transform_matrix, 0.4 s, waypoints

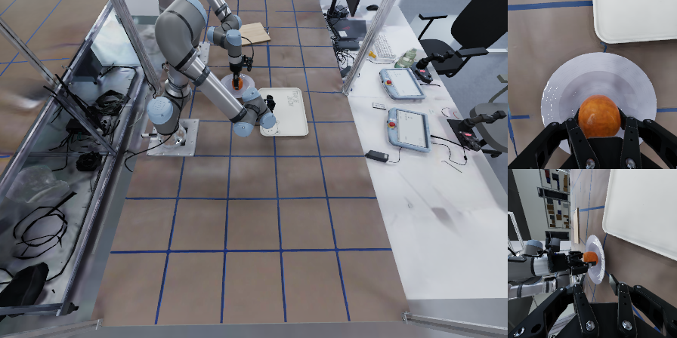R 404 -159 101, -33 87 -37, 13 -35 -93, 50. L 339 15 40, 0 0 -100, -2 -100 0, 63. Camera 420 -1115 1005, 2 48 -88, 100 -1 2
right matrix: 0.937 0.129 -0.325 0.404 0.350 -0.348 0.870 -0.159 -0.001 -0.928 -0.371 0.101; gripper: 0.050
left matrix: 1.000 -0.022 0.002 0.339 -0.022 -1.000 -0.002 0.015 0.002 0.002 -1.000 0.040; gripper: 0.063

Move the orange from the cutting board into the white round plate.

right matrix: 0.937 0.129 -0.325 0.404 0.350 -0.348 0.870 -0.160 -0.001 -0.928 -0.371 0.101
left matrix: 1.000 -0.022 0.002 0.338 -0.022 -1.000 -0.003 0.014 0.002 0.003 -1.000 0.039; gripper: 0.081
